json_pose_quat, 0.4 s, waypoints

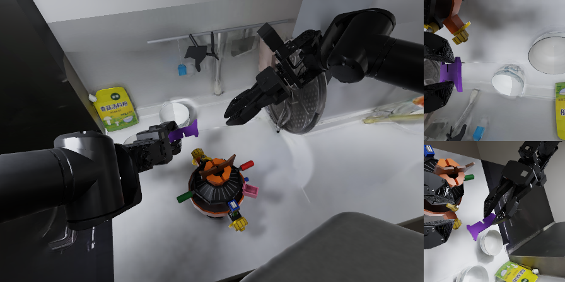R 520 -68 282, -4 78 -62, 97 -13 -22, 25. L 545 74 225, 64 -40 -66, 72 0 70, 29. Camera 143 81 766, 54 -15 -83, -26 -97 0
{"right": {"position": [0.520, -0.068, 0.282], "rotation": [0.356, -0.708, -0.555, -0.253], "gripper": 0.025}, "left": {"position": [0.545, 0.074, 0.225], "rotation": [0.395, 0.697, 0.585, 0.127], "gripper": 0.029}}

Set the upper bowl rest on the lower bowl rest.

{"right": {"position": [0.523, -0.056, 0.267], "rotation": [0.338, -0.664, -0.606, -0.277], "gripper": 0.024}, "left": {"position": [0.536, 0.059, 0.241], "rotation": [0.385, 0.744, 0.523, 0.158], "gripper": 0.000}}
